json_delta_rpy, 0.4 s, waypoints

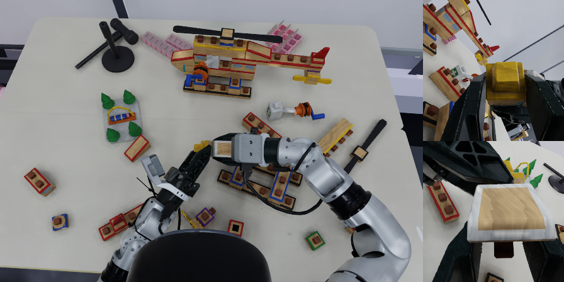R 296 -16 151, 20 89 -42, 93 -3 36, 31. L 289 13 163, 82 -55 16, -39 -34 85, 31. Camera 63 -5 700, 42 1 -91, 1 -100 0

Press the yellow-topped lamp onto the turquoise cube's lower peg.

{"right": {"position": {"x": 1.5, "y": 2.4, "z": 3.1}, "rotation": {"roll": -0.6, "pitch": -0.4, "yaw": 0.1}, "grip": 0.60}, "left": {"position": {"x": 0.5, "y": 1.6, "z": 3.7}, "rotation": {"roll": -0.4, "pitch": -0.6, "yaw": 0.3}, "grip": 0.00}}
